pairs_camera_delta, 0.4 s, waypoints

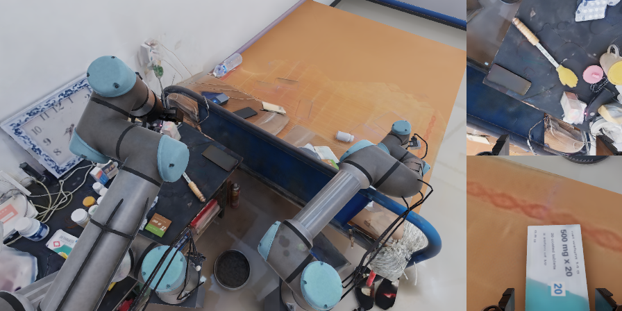R 893 38 1371, 40 54 73, -19 84 -51, 82. L -214 -106 759, 3 12 99, -100 -8 4, 88. Camera 1177, 2 -56 -83

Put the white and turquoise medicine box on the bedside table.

R: position x=+7 y=+18 z=+22 rotation rx=-0.2 ry=-0.2 rz=+0.1 grip=-4
